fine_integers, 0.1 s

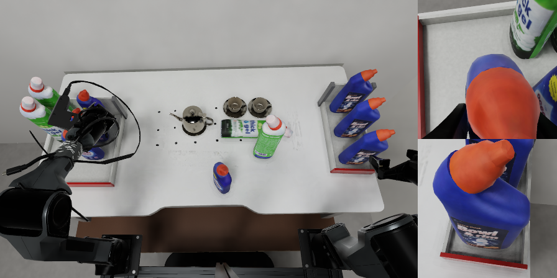R 216 -472 208, 71 7 -70, 11 -99 1, 99. L 313 417 179, 12 62 -77, 98 -19 0, 38. Camera -11 7 862, 41 2 -91, -2 -100 -3
21601,-47186,20772,-28675,-1629,-11966,9946,31253,41725,17856,-20168,-16639,-7213,3812

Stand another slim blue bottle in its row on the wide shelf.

21606,-47197,20783,-28681,-1631,-11971,9977,31594,41711,15970,-20221,-16576,-7477,0
